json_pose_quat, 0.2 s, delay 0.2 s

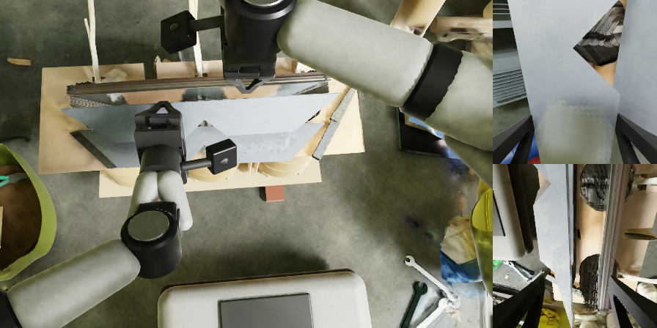R 491 33 175, -11 0 -99, 99 -1 -11, 55. L 449 162 89, 83 -1 -56, -56 1 -83, 70. Camera 198 81 713, 27 -7 -96, -8 -100 5
{"right": {"position": [0.491, 0.033, 0.175], "rotation": [0.038, -0.710, -0.702, 0.040], "gripper": 0.055}, "left": {"position": [0.449, 0.162, 0.089], "rotation": [0.329, -0.621, 0.629, -0.333], "gripper": 0.070}}

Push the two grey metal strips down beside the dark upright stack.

{"right": {"position": [0.489, 0.104, 0.151], "rotation": [0.041, -0.704, -0.708, 0.035], "gripper": 0.056}, "left": {"position": [0.476, 0.163, 0.107], "rotation": [0.457, -0.540, 0.540, -0.456], "gripper": 0.029}}
